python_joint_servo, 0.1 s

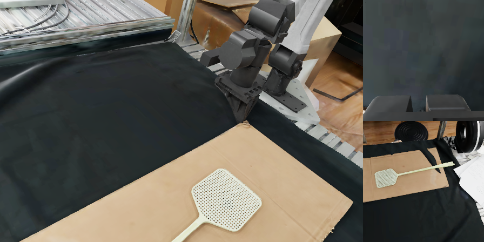R joints -1 82 39 -43 1 83, 211 38 16, 5 -2 -100, -99 -10 -5, 0. Camera 797 283 445, -64 -46 -62, -70 67 23
arm.servo_j([-0.015, 1.439, 0.673, -0.754, 0.016, 1.455])
arm.gripper.move(0.000)

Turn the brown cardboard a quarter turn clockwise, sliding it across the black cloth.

arm.servo_j([-0.004, 1.409, 0.691, -0.808, 0.012, 1.520])
